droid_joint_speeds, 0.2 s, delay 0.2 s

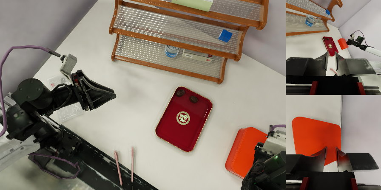R joints -2 79 38 2 22 -31, 343 -404 104, 69 -41 -59, 3 -81 59, 30. L joints -16 30 19 3 22 -41, 236 164 225, 82 -57 -11, -35 -63 69, 24. Camera 150 -1 762, 24 14 -96, 53 -85 1

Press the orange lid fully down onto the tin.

[0.42, 0.05, 0.29, -0.42, 0.33, 0.33, 0.65, 0.00, 0.00, 0.00, 0.00, 0.00, 0.00, 0.72]
